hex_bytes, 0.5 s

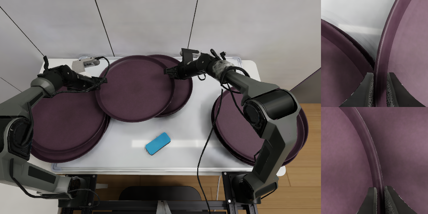R 56 646 459, -48 80 37, 88 41 24, 7. L -281 649 397, 15 92 37, 97 -20 11, 10. Camera 761, 0 91 42, 100 0 0

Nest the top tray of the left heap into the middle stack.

921BFC7BB80B7F17CDFFF8A5B85A078098197CFFFF
